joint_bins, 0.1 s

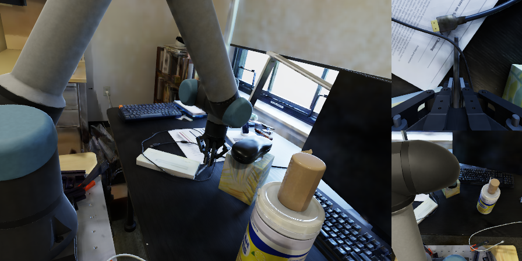R joints -174 -62 116 -141 -92 -26, 497 178 30, -6 -4 -100, 53 -85 0, 8. Camera 85 -367 448, 48 77 -41, 87 -46 14

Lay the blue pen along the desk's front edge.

128 126 129 130 127 128 0
